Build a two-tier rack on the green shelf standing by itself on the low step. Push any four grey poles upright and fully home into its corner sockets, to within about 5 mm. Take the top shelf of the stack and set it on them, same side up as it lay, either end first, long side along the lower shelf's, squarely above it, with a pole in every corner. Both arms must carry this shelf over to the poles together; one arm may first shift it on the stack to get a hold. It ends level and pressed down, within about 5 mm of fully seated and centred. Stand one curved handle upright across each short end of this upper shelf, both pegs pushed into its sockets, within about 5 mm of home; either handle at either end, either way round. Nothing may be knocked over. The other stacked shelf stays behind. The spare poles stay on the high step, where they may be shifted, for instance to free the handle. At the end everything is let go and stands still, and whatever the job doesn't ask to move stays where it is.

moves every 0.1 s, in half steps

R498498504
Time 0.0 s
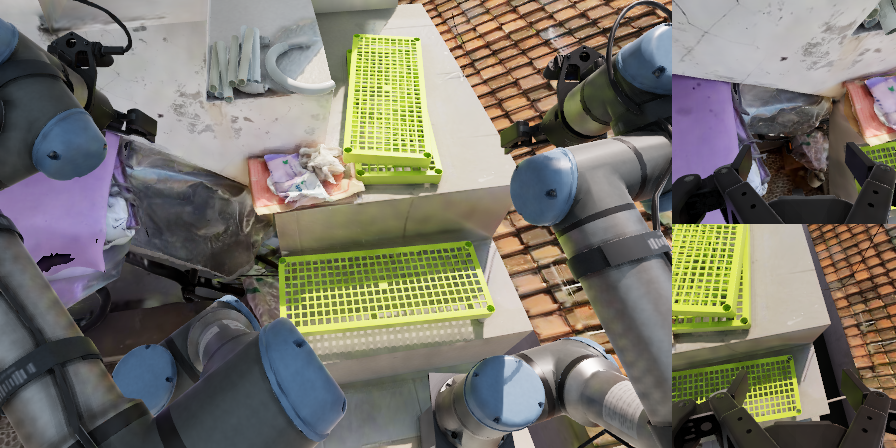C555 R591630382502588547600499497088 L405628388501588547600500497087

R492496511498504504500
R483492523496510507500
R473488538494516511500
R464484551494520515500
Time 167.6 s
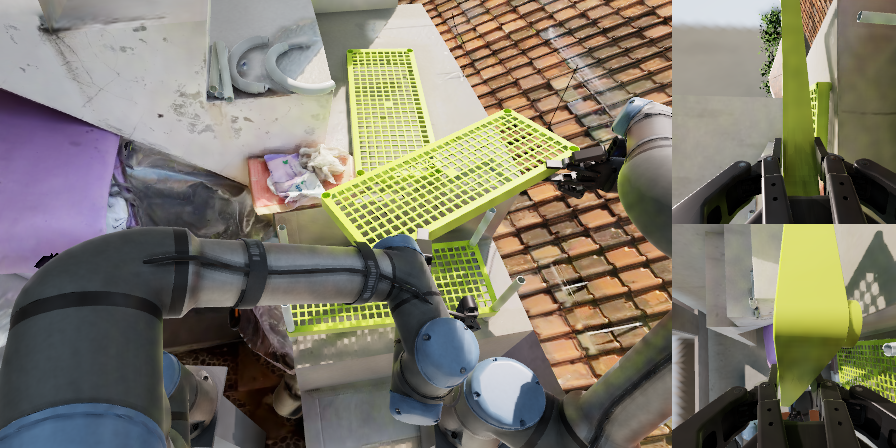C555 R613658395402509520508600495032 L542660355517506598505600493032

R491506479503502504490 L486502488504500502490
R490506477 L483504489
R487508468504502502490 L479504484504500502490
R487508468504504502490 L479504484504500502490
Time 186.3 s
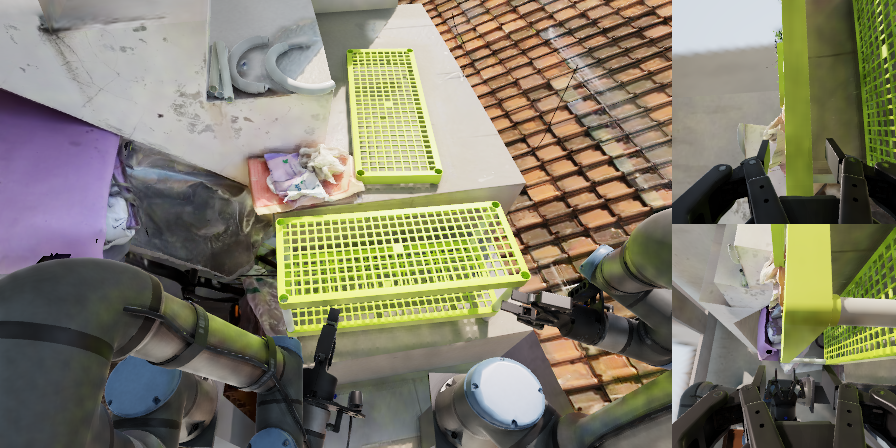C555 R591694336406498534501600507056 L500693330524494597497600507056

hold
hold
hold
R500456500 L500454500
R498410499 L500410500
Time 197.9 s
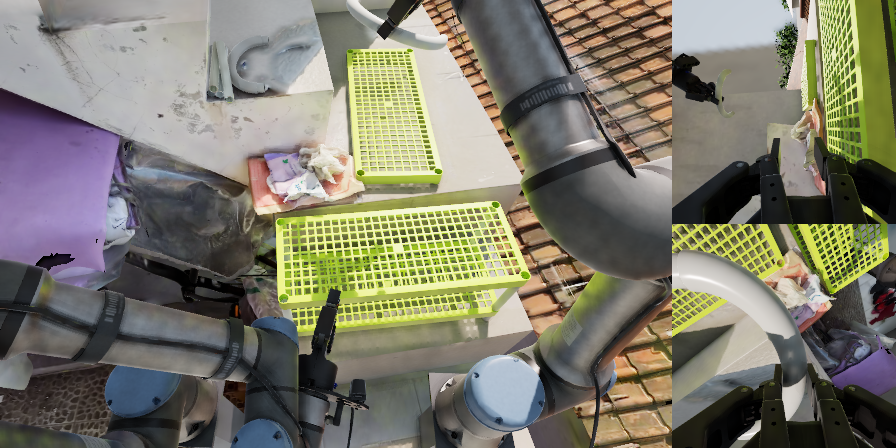C555 R523598427445583504459477412024 L500671330524494597497600507035

hold
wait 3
R512514499496500500490
R545554492484500501490
R594610480467500503490
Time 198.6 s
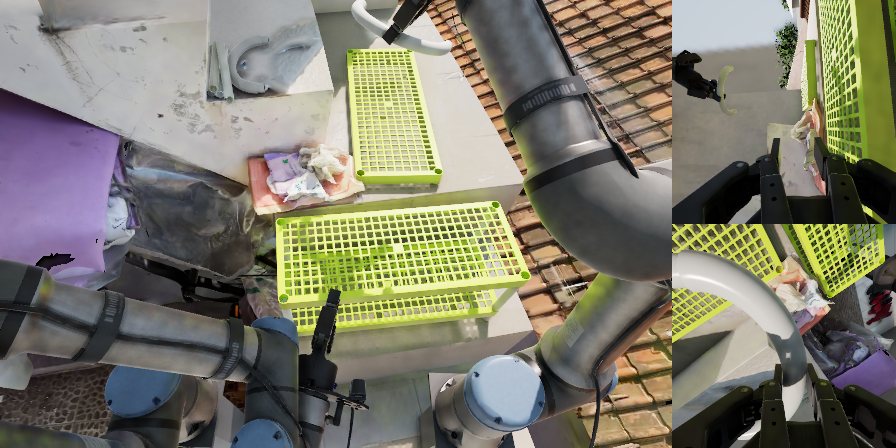C555 R528603425444583499460472413024 L500671330524494597497600507035

R638662462448504509490
R667686436435510520490
R683688406428518534490
R683676379427530548490
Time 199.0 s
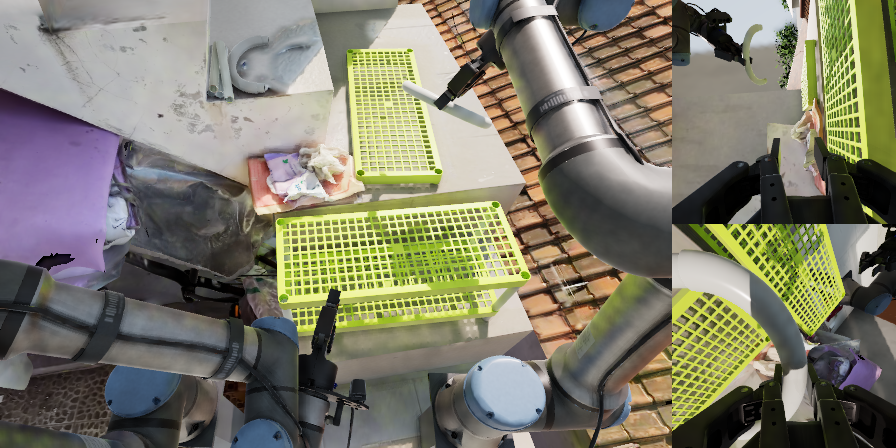C555 R558635412432568473461435435024 L500671330524494597497600507035

R672652367433542559490
R653626364440556568490
R633602371448566570490
R612582382455572564490
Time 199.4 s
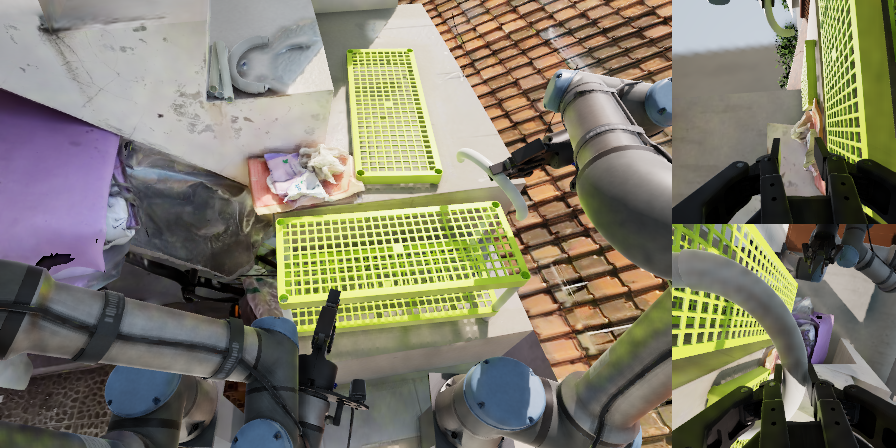C555 R585657388404524485480405476024 L500671330524494597497600507035

R592566402465570554490
R573554421472564544490
R553542442481550533490
R533528463487532520490
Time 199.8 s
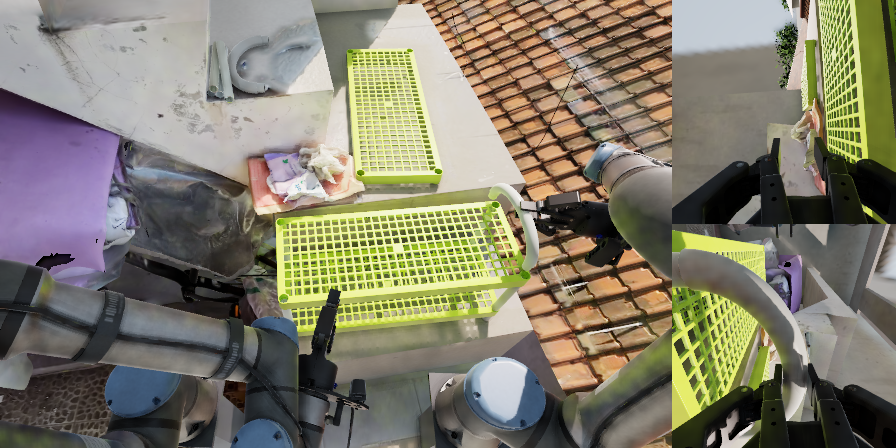C555 R597665375402500518499400495024 L500671330524494597497600507035

R515512485494514508490
R504506497
hold
hold
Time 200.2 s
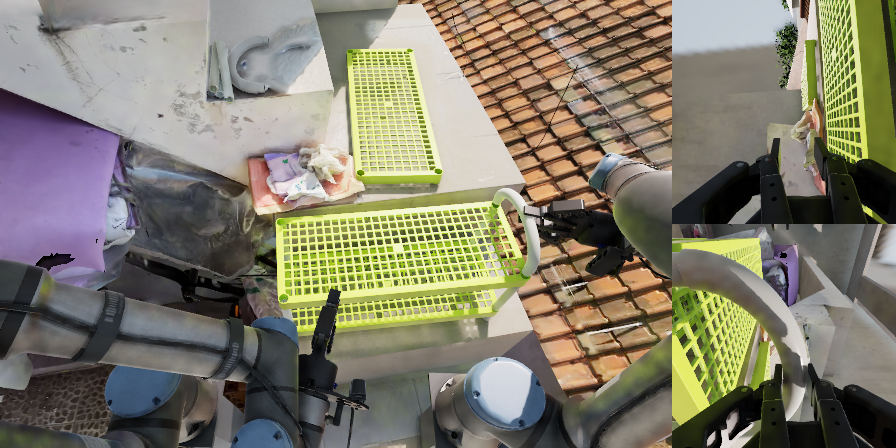C555 R599667373403497524502400497024 L500671330524494597497600507035

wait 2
R500502500
R503504499
R503506499
R503508499
R503506499
R503506499502498501490
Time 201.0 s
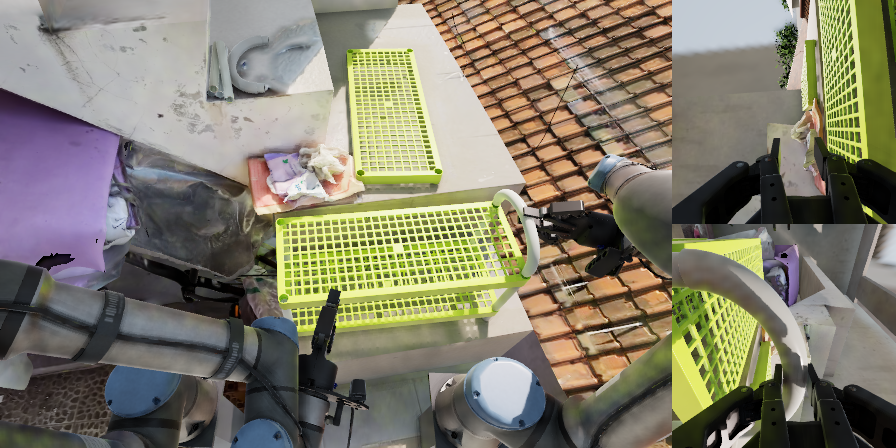C555 R599668373403497524502400497024 L500671330524494597497600507035

R504506497
R503504499
R501504498
R500506500
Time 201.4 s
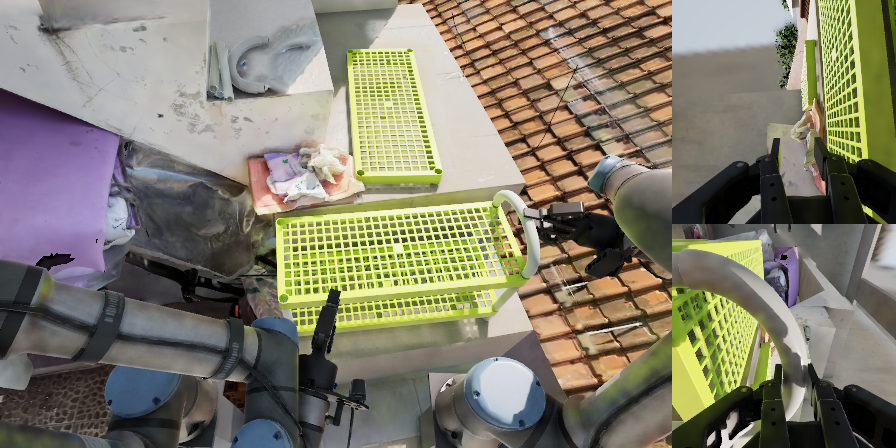C555 R599668373403496523503400497024 L500671330524494597497600507035

R500508500
R502504501
R502504501
R500504500
R500506500
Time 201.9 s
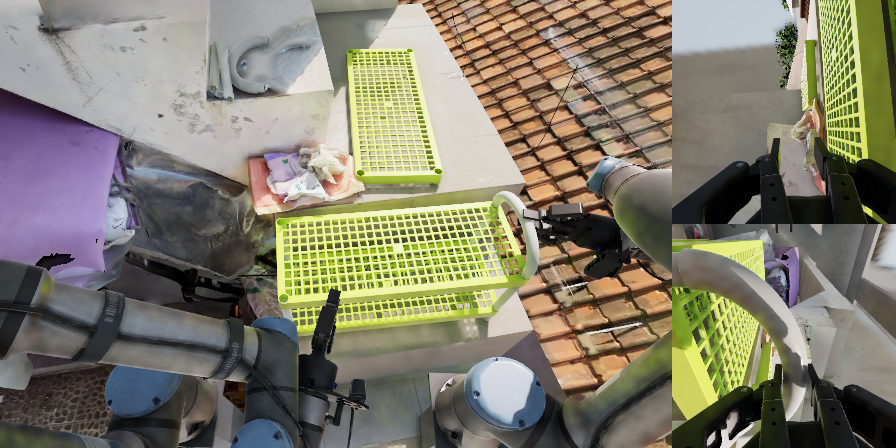C555 R599669373403496523503400497024 L500671330524494597497600507035

R500506500
R502506501
R500506500
R500506500
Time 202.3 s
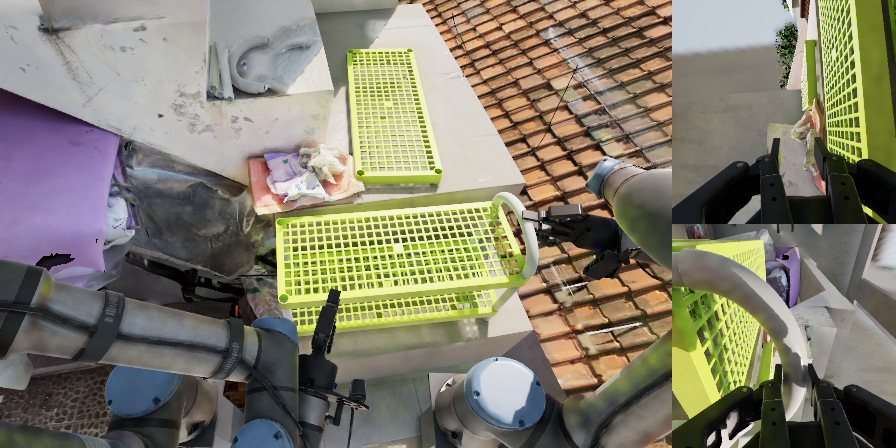C555 R599670373403496523503400497024 L500671330524494597497600507035

R500506500
R502506501
R500506500
R500506500
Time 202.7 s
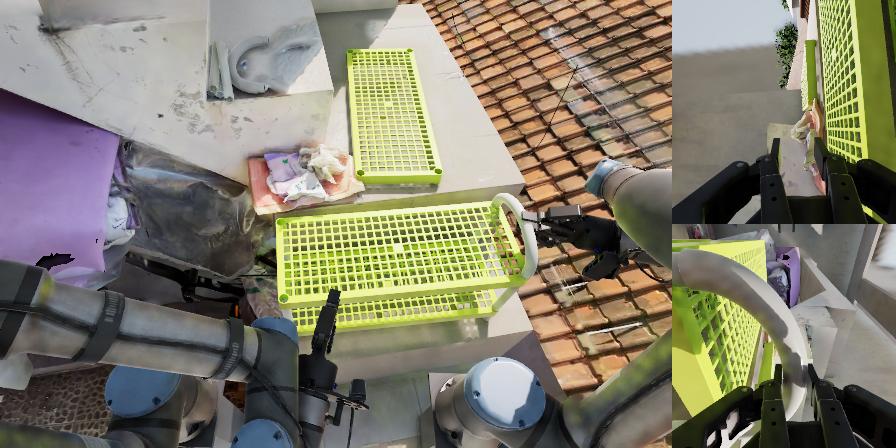C555 R599671373403496523503400497024 L500671330524494597497600507035

R500506500
R500506500
R500506500
R500506500
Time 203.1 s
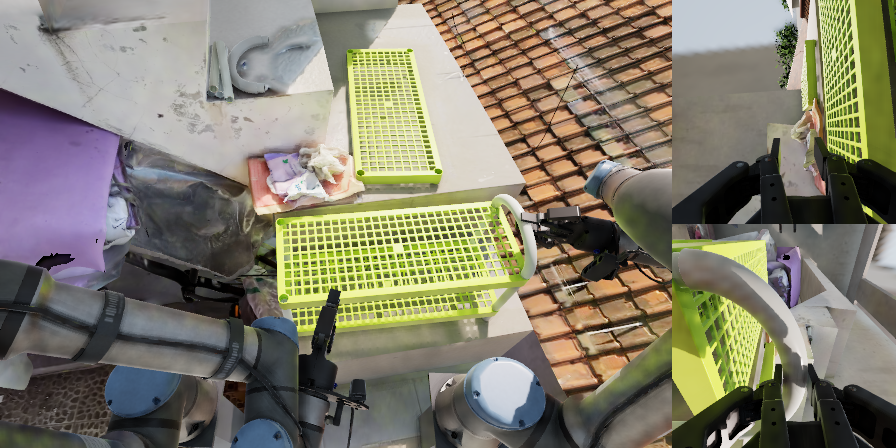C555 R599672373403496523503400497024 L500671330524494597497600507035

R502506501
R500504500
R500506500
R500506500
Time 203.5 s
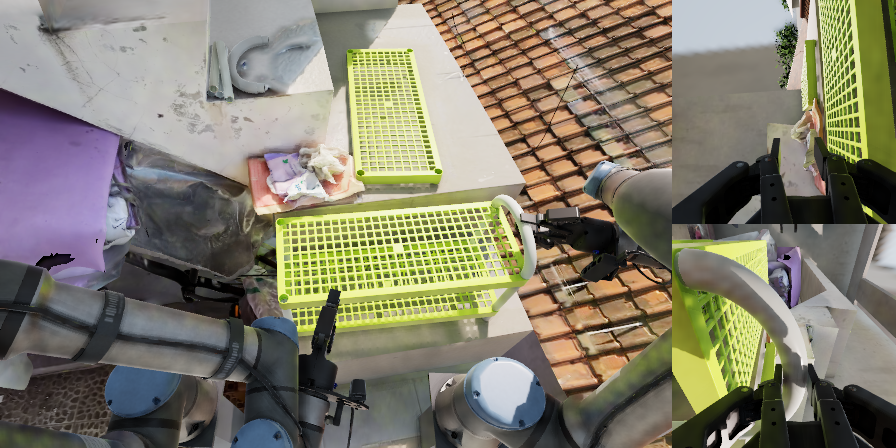C555 R599673373403496523503400497024 L500671330524494597497600507035

R500506500
R500506500
R500506500
R502508501
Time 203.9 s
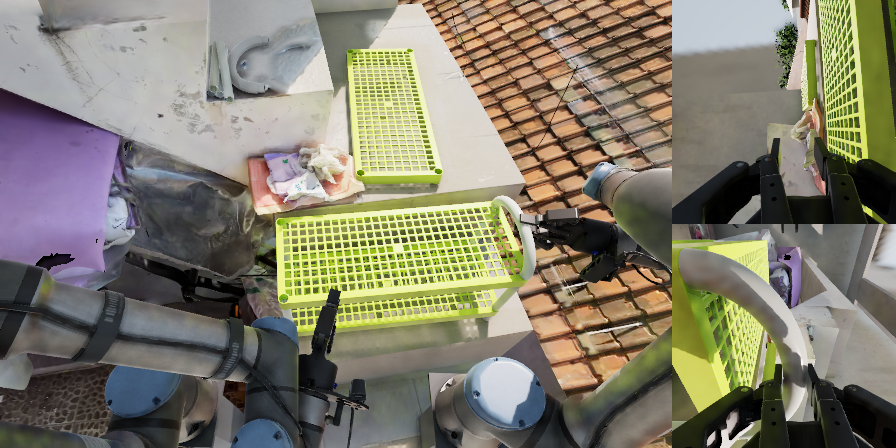C555 R599673373403496523503400497024 L500671330524494597497600507035

R500500500
hold
R500498500
R500496500
hold
R500496500500500500518
R500498500500500500518
R500498500500500500518
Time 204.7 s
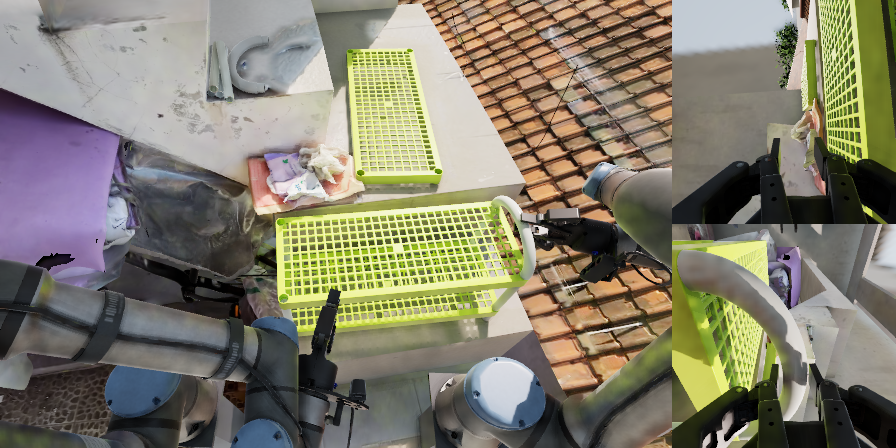C555 R599673373403496523503400497036 L500671330524494597497600507035

R500498500501500498511
hold
hold
hold
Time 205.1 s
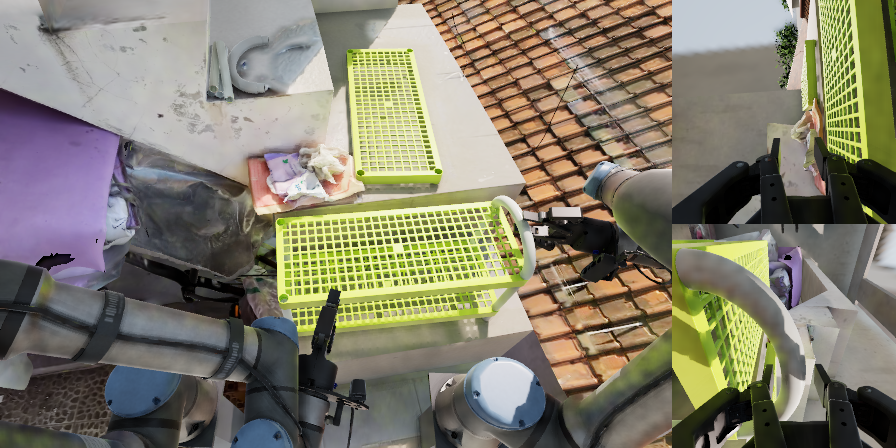C555 R599673373403497523502400497042 L500671330524494597497600507035

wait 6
R512500502
R524500501
R535500503
R535502503
R535502503
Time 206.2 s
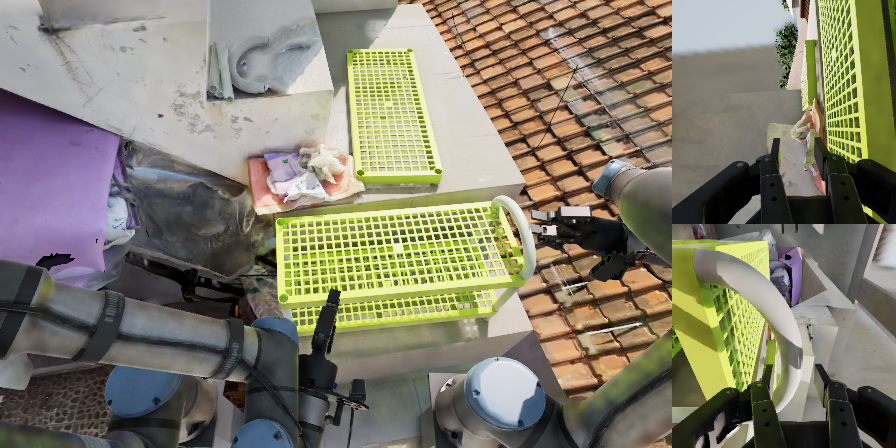C555 R605673373403497523502400496042 L500671330524494597497600507035

R535502503
R533500502
R521500502
R520456501499500502494
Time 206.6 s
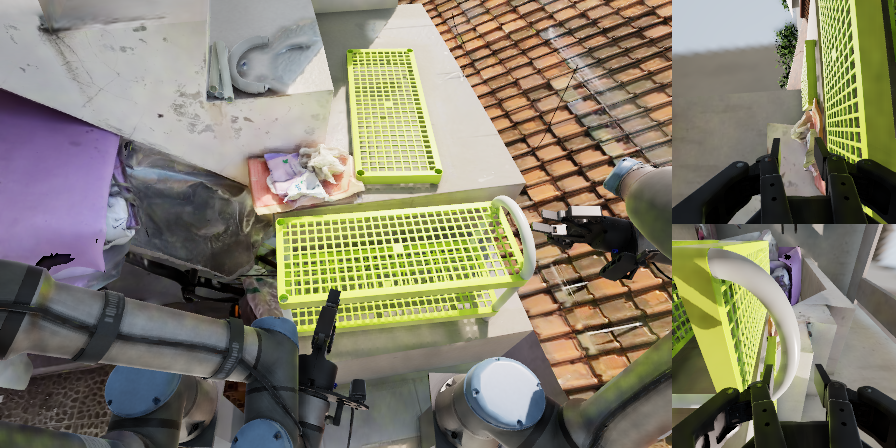C555 R610672374403497523502400497042 L500671330524494597497600507035

R521412502499500502494
R520420501500500500494
R509464500
hold
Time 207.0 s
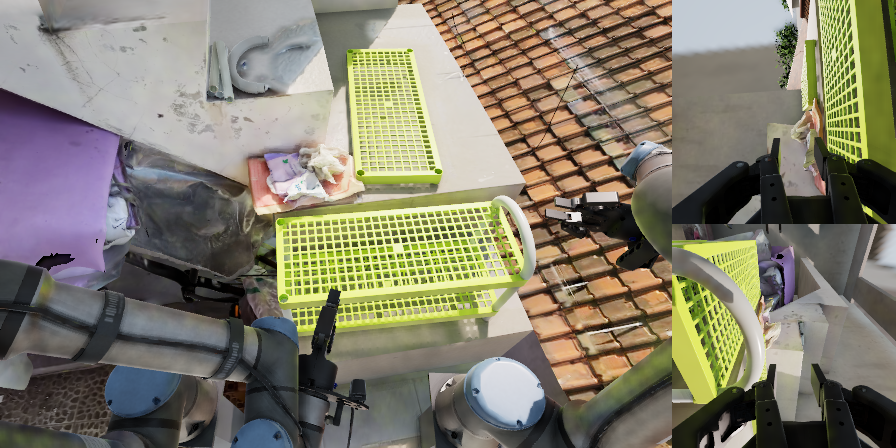C555 R612662374403497523503400497036 L500671330524494597497600507035

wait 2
R494496503504496497500
R480486517507482490500
R458474537515464476500
R435462559522446462500
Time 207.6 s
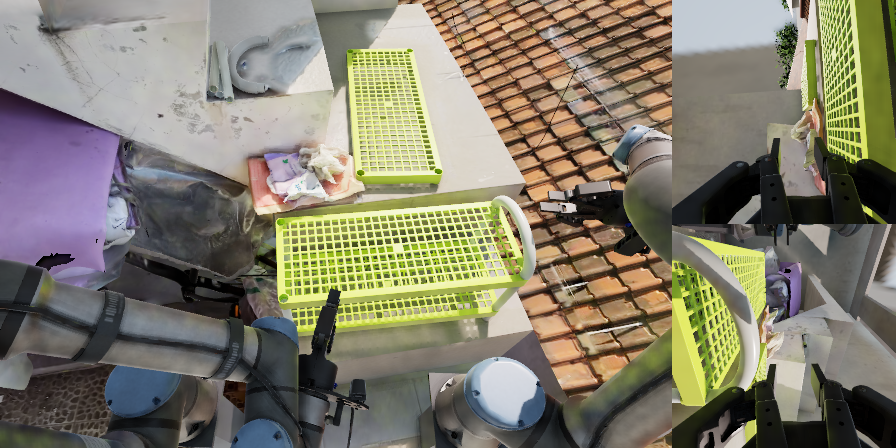C555 R608660378401504510495401491036 L500671330524494597497600507035

R414452577531436451500
R396440594537430443500
R377424609546428434500
R359404622557432430500
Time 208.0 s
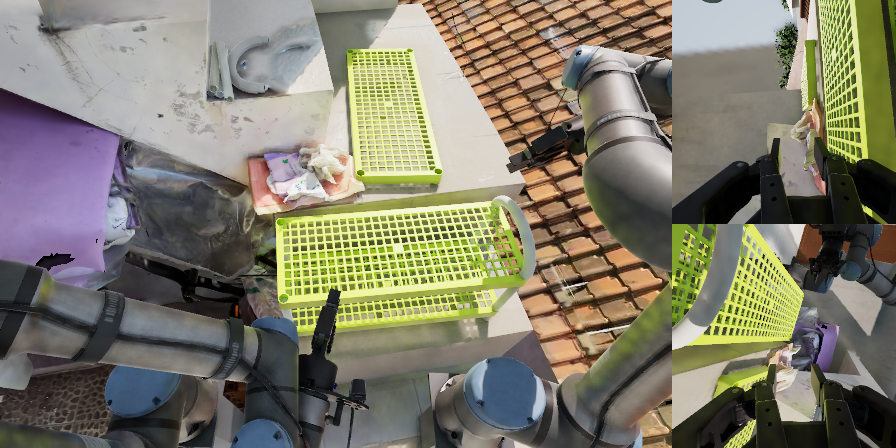C555 R588648395413543474470414460036 L500671330524494597497600507035

R339376630568440432500
R320350627575452440500
R307324613578462451500
R304306589579474465500
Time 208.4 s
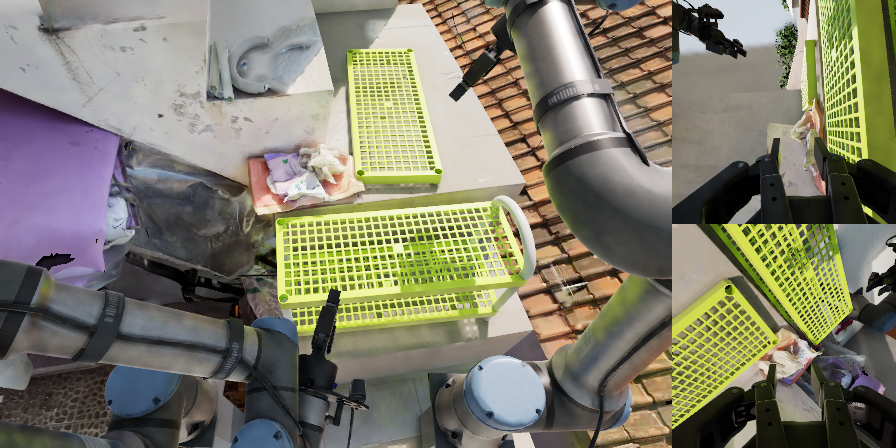C555 R556621417444581482463456418036 L500671330524494597497600507035

R314300561575482478500
R339314531564490491500
R376346512548494498500
R423400500529496501500
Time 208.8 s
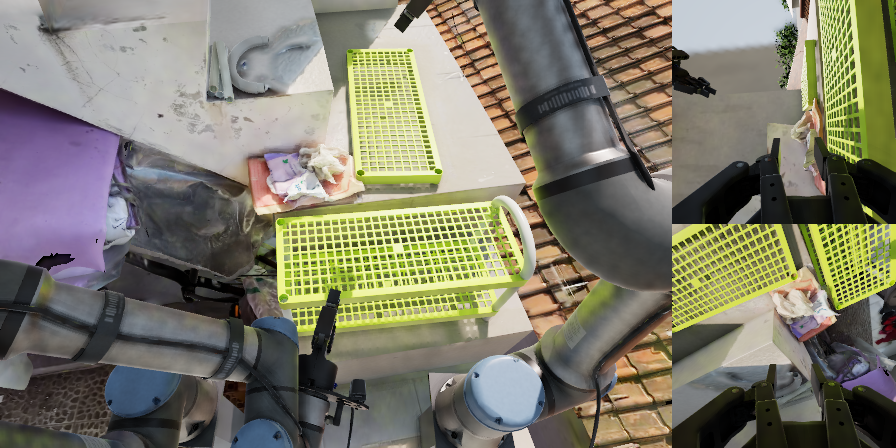C555 R529590423450586510467492406036 L500671330524494597497600507035

R467452498512498502500
R491486500
hold
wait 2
R484510510
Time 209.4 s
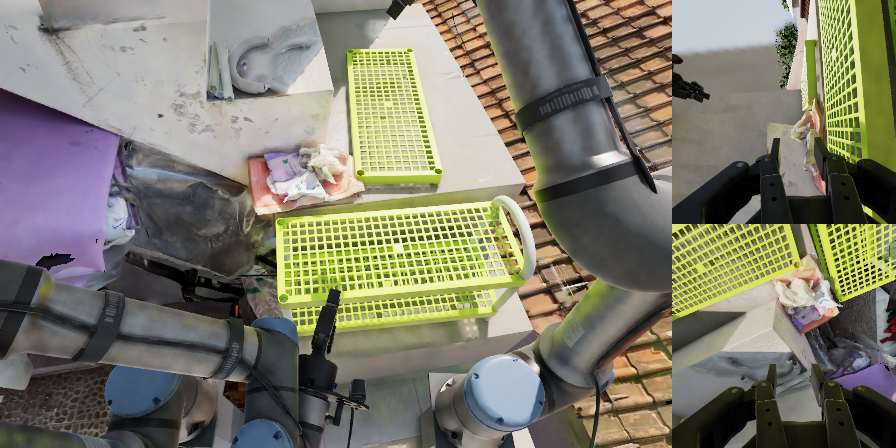C555 R526586423449585513468495406036 L500671330524494597497600507035

R445532532503500499500
R385566559
R328598577504498500500
R286618575504498502500
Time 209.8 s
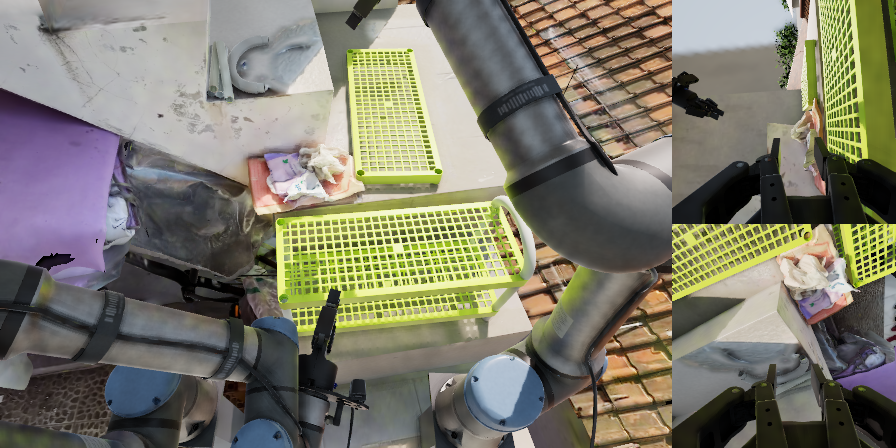C555 R504598433449585515468497405036 L500671330524494597497600507035

R264632559505500503500
R258634535504500505500
R277624512504500505500
R319602495504500505500
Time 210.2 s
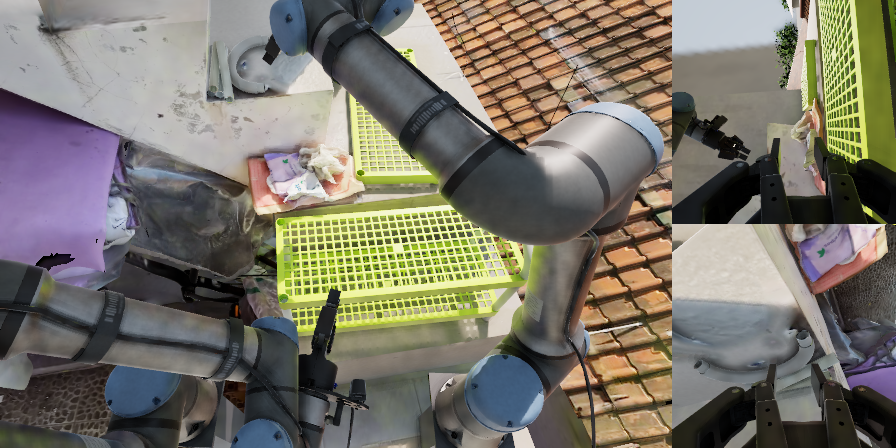C555 R463620439446583518468500405036 L500671330524494597497600507035

R383570490
R447536493
R487512500
R497506501
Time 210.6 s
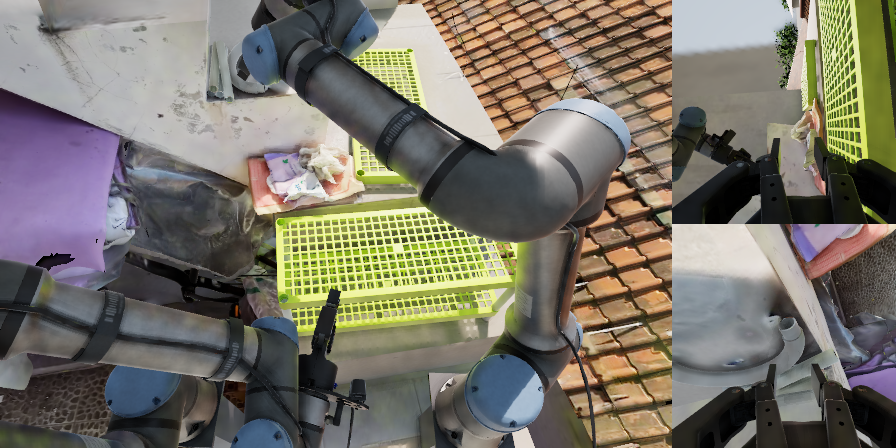C555 R452626438446582519468500405036 L500671330524494597497600507035

R499504502
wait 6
R499512497
R499524497
R499534497
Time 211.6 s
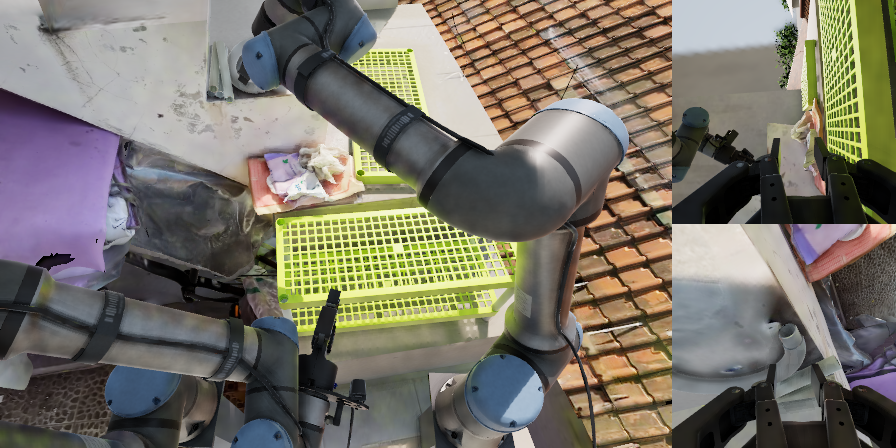C555 R452630438446582518468500405036 L500671330524494597497600507035

R499530497499498502500
R500530496
R500522496
R501520498
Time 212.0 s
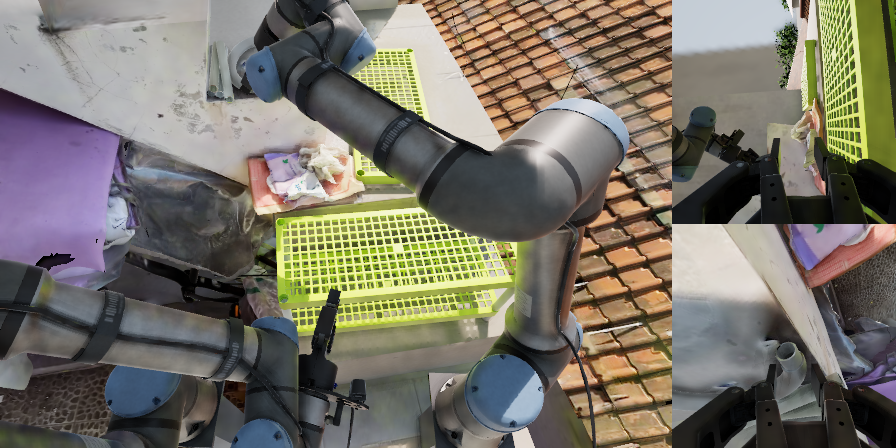C555 R452635438446582517469499405036 L500671330524494597497600507035

R501514498
R501510498502500501464
R501504498502500501464
R503498499500500500466
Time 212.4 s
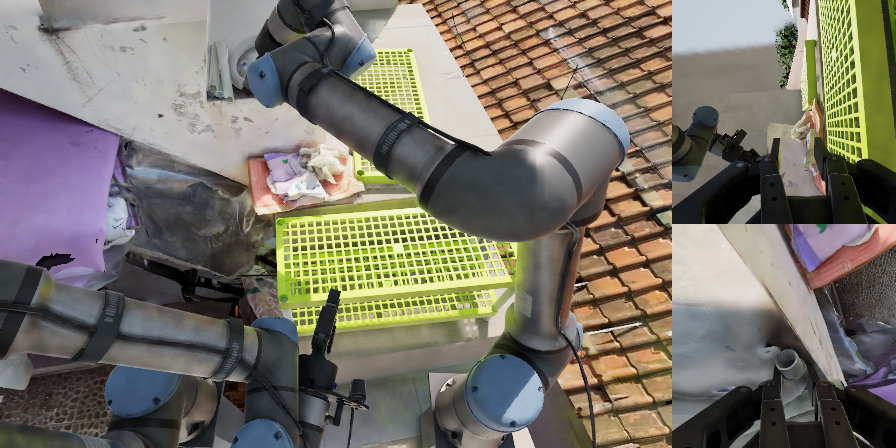C555 R452637438445582518469500405025 L500671330524494597497600507035

R504496497500500500475
R504494497500500500475
R504496497500500500475
R502496496
R501496498
R501496498
R501496498
R501496498
R501496498
R501496498
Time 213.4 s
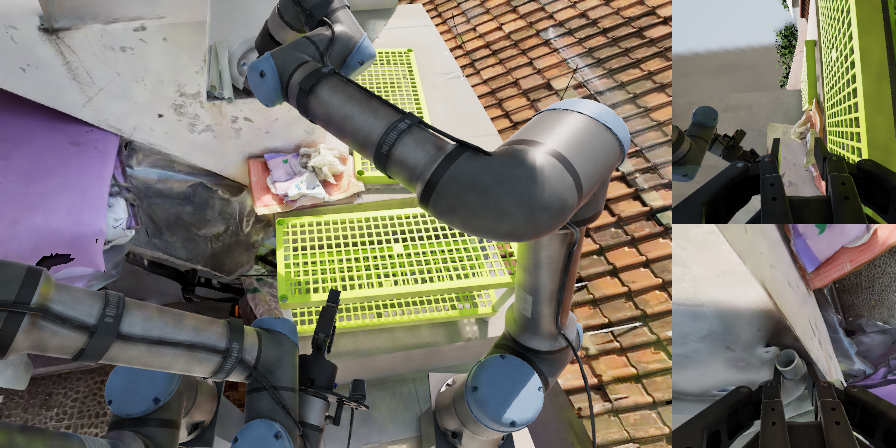C555 R452636438446582518469500405025 L500671330524494597497600507035

hold
R513498500
R524498501
R533498502
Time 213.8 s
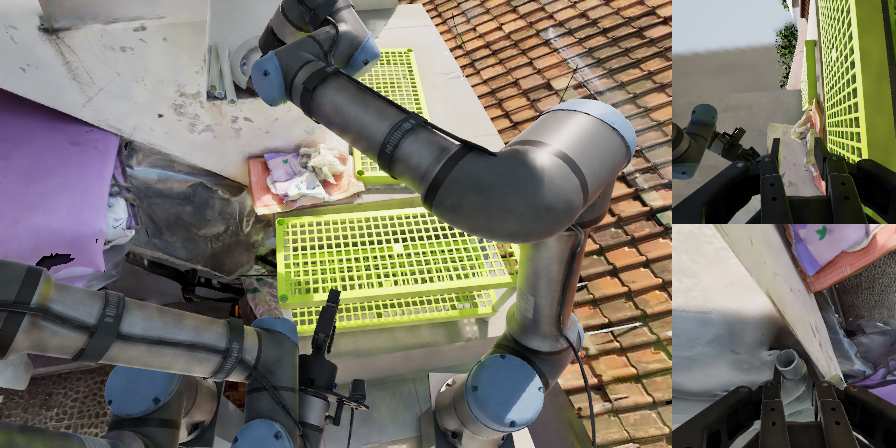C555 R454636438446582518469500405025 L500671330524494597497600507035

R533496502
R533496502
R533496502
R521486502
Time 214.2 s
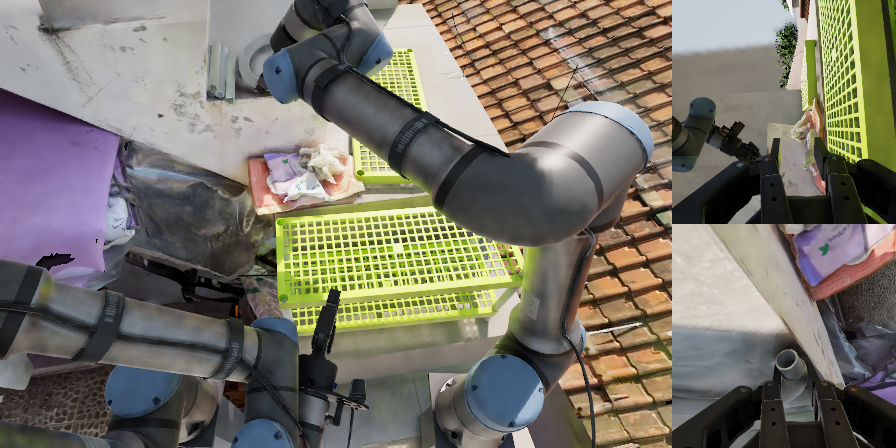C555 R460635438446582518469500405025 L500671330524494597497600507035

R511476501
R517436489
R535410476
R531424480
